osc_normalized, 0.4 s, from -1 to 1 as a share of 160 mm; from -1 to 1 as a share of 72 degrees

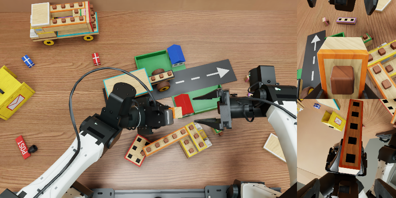R 237 -107 229, 7 93 -35, -90 -9 -42, 61. L 241 -22 186, 21 -85 -48, -96 -8 -29, 31. Camera 31 40 899, 34 -1 -94, -2 -100 0

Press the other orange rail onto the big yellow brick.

[0.065, -0.222, -0.064, -0.236, -0.218, 0.103, -0.31, -0.226, -0.080, 0.064, 0.233, 0.274, 0.105, 1.00]
